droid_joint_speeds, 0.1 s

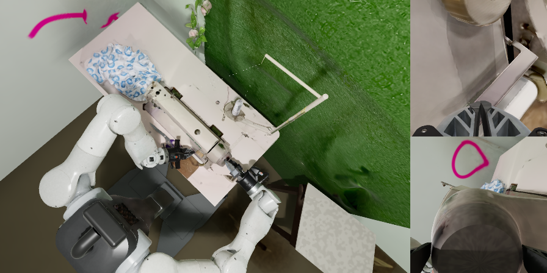R joints -47 -44 35 -57 77 50 75, 450 -132 162, 6 100 -4, 32 -6 -94, 77. L joints 165 82 -104 -122 -94 -37 52, 374 34 51, 66 -46 -59, -70 -67 -26, 0. Camera 326 -98 1133, 14 13 -98, 69 -72 1

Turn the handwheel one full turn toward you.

[0.01, 0.01, -0.03, 0.00, 0.02, -0.01, 0.00, 0.02, -0.03, -0.01, 0.01, -0.05, 0.02, 0.00, 0.02, 1.00]
